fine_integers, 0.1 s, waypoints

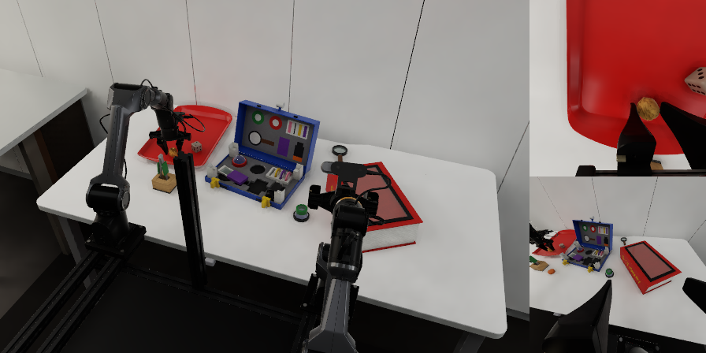R 110 -278 289, 87 14 -48, 15 -99 -2, 100. L 453 371 26, 10 3 -99, 25 -97 0, 42. Camera -697 -347 991, 74 24 -63, 31 -95 1
10967,-27774,28900,-26207,-1883,-15488,9980,45263,37097,2597,-30998,-3929,-1571,4174

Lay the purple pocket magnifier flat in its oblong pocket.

11617,-27402,30052,-26212,-1882,-15492,9520,45215,37041,3825,-31013,-3873,-1670,4112
